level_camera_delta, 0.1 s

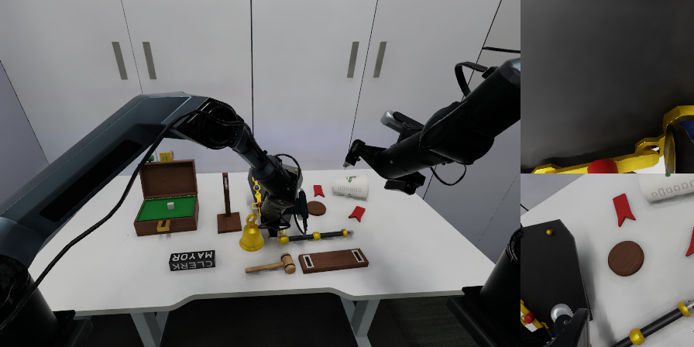R 243 260 477, -9 66 74, 89 40 -24, 100. L 20 467 570, -15 82 55, 7 57 -82, 13. Camera 505, 0 48 88, 100 0 0

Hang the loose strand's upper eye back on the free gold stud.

R500500500500500500500 L512492502507491479487
